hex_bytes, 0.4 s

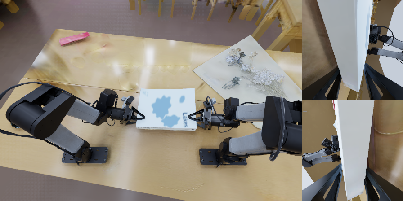R 190 675 245, -92 35 19, 33 94 -10, 49. L -58 679 247, 93 36 -9, 36 -93 -3, 53. Camera 730, -1 89 46, 100 1 0

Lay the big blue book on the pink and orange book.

7FC7F87F97F67FF8048717F480A7F0800800800848
